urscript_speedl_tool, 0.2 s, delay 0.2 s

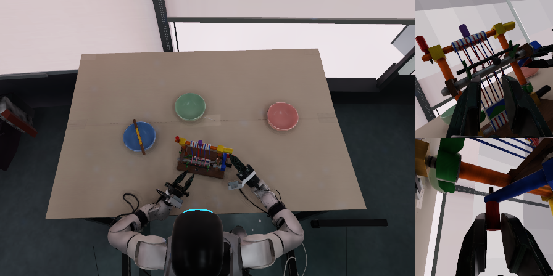R 91 966 332, -66 -24 71, -6 -93 -37, 14. L -64 954 260, 61 -44 65, 78 45 -43, 21. Camera 1077, 0 92 39, 100 0 0

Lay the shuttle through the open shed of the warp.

speedl(in_tool([0.007, -0.006, 0.003, 0.09, 0.00, 0.11]), a=5) # right
rq_move(254) # right
speedl(in_tool([0.000, 0.000, 0.000, 0.00, 0.00, 0.00]), a=5) # left
rq_move(185) # left
